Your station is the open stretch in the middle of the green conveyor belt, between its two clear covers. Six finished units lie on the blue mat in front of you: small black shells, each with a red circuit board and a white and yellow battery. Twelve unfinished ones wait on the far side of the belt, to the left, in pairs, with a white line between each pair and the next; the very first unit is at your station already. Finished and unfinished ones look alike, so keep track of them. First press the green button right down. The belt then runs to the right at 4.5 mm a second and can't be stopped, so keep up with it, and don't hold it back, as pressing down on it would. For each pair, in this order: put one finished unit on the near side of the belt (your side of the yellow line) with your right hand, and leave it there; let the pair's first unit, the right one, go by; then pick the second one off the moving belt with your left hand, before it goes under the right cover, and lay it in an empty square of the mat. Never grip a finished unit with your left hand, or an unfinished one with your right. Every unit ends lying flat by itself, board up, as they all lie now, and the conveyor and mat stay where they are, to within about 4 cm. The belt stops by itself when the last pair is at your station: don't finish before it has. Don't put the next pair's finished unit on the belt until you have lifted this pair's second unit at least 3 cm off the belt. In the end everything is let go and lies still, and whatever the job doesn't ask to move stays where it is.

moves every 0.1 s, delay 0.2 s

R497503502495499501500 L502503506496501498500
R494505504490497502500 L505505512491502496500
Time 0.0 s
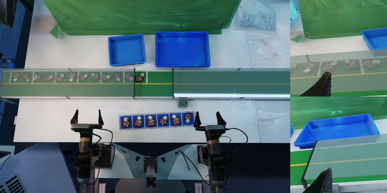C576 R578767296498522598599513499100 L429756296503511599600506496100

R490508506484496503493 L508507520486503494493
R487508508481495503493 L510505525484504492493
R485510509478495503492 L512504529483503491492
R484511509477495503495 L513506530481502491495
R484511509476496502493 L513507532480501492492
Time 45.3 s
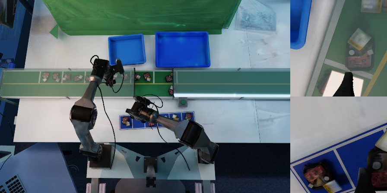C576 R492792290500600498592499460036 L450786347506600503535501406060

R515497541501515503490
R515499542501515502490
R514501543502515502490
R515504543501514502490
R511507528500510501490
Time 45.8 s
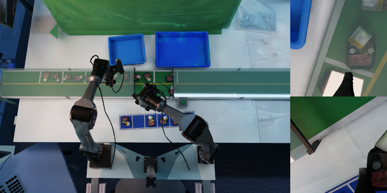C576 R497788307495600501581505442036 L450786347506600503535501406060

R510507529500510501490
R510507532500511501490
R511507535500512502490
R510507527500509501490
R508515517498506499490
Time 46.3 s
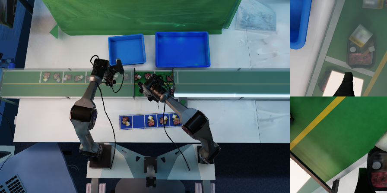C576 R501789321492600503571508430036 L450786347506600503535501406060

R504521511497504498490
R503524508497503497490
R503520506497502497490
R503518504498501498490
R501516502498501498490
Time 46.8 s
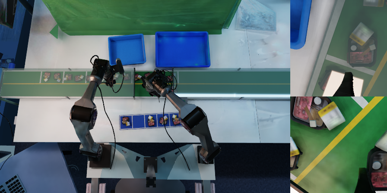C576 R503794327494600501566505425036 L450786347506600503535501406060

R501516501
R501515501
R500514501498500499490
R501514501
R501514501
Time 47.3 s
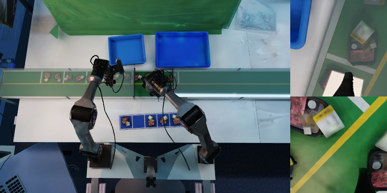C576 R503797326495600500566503425036 L450786347506600503535501406060

R500511502499500499490
R501509502499500499522
R501508502499500499522
R501507502500499499518
R501507502
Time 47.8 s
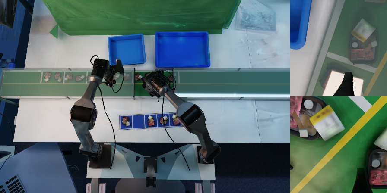C576 R503799327496600498565501424055 L450786347506600503535501406060

R501507501
R501507501
R501507501
R501506501
R501505500
R501503501
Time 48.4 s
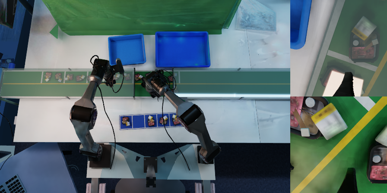C576 R504800326497600498565500424057 L450786347506600503535501406060

hold
hold
R501487500502500502500
R502474499504500503500
R512468491503496502500
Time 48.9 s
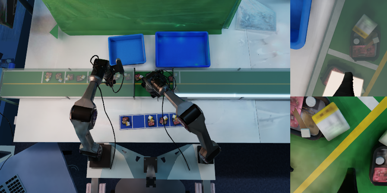C576 R504800327497600498566501425057 L450786347506600503535501406060

R521466483502491501500
R524472480501489499500
R528481477500486498500 L511500502500500498500
R531487474500482497500 L523500503501500497500
R525491480500486498500 L522500503
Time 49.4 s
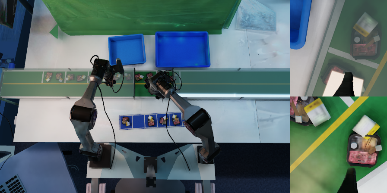C576 R512790320496600499575502434057 L451786347507600503535500406060

R521493484501486499500 L531501505501500497500
R519495487502486499500 L537503506501499496500
R519496486502485499500 L541504507501499496500
R520497486501484499500 L544504506501499495500
R520497486501484499500 L545504507501499495500
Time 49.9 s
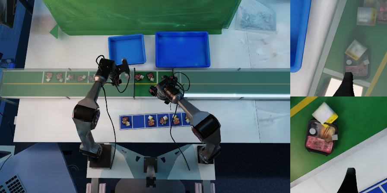C576 R522789311499600497587499450057 L464785348511599504534500406060

R520497486501484499500 L544504508501499495500
R520497485501484500500 L545504508501499495500
R521497484502483500500 L546505508501499495500
R520497486502484500500 L542505506500499495500
R522497483501482499500 L537504505500499496500
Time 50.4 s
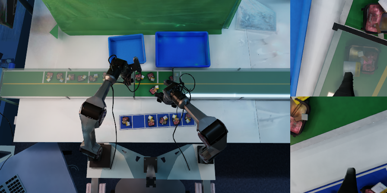C576 R531790305501600496595498468057 L479786350517598506534500406060

R523498483501482499500 L531504504499499496500
R519498486501485499500 L523504503
R516498489501487499496 L514504502
R514497490501488500500 L507503501
R514497491501489500500 L503503500
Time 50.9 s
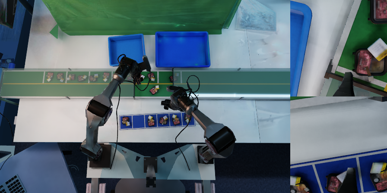C576 R540790299503600495599497490056 L491787351522597507534499406060

R512497492501490500500 L503503500
R509498494501492500500 L503503500
R508498495502494500500 L503503500
R508498495502494500500 L503503500
R508497495502494500500 L502502500
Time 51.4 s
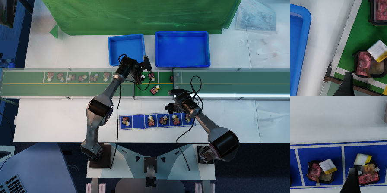C576 R545790295504600495600496503054 L491787352522597506535498406060

R508497496501494500500
R506497497501496500500
R503497499
R502497500
R501497500
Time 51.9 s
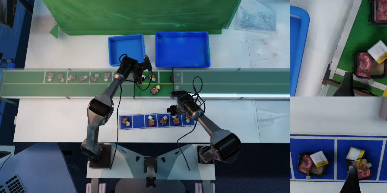C576 R547790294504600495600496508054 L491787351522597506535498406060

R501497500
R501497500
R501498500
hold
hold
hold
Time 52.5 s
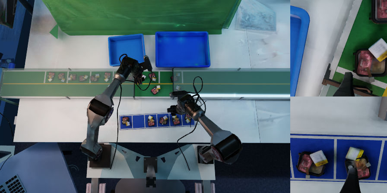C576 R548790294504600496600496509054 L491787352522597506535498406060

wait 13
L506510502499500501500
L512519505498500501500
L511525504497500501500
L507525502497500502500
L503518501
L503511502
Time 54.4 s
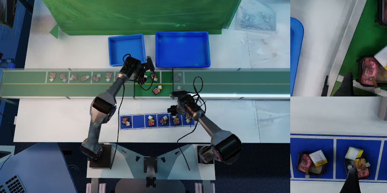C576 R548790294504600496600496509054 L495796352520598502535495406060

L502506502
L502504503
L502502504
L502501503
L502501503
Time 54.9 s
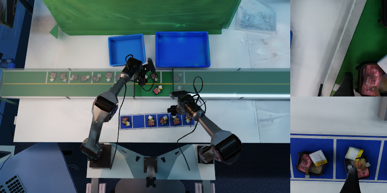C576 R548790294504600496600496509054 L495798352519598501535494406060

L502500503
L502499503501500500460
L502499503501500500460
L501500503501500500463
L501500502500500500468
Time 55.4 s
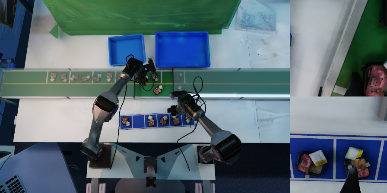C576 R548790294504600496600496509054 L496798352520598501535494406042

L501500502500500500468
L501500501500500500468
L500487500502500499490
L500474501505500498490
L500466501506500497490
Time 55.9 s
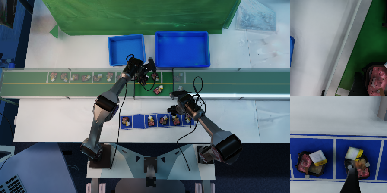C576 R548790294504600496600496509054 L497797353520598502535495406042

L501460500507500496490
L500472499504500498490
L499485498
L498493498
L499494499
